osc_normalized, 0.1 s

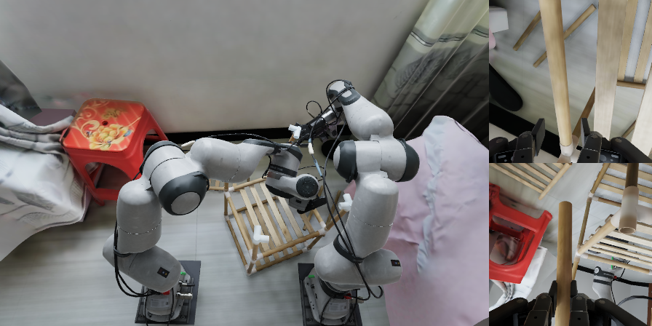R 541 -183 413, -41 81 -41, -83 -52 -19, 18. L 369 -234 327, 46 -17 -87, -31 89 -33, 46. Camera -170 26 1345, 54 0 -84, 2 -100 2

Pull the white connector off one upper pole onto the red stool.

[0.029, 0.018, -0.025, 0.010, -0.028, -0.014, 1.00, 0.023, 0.031, 0.062, 0.049, -0.055, -0.053, -0.04]
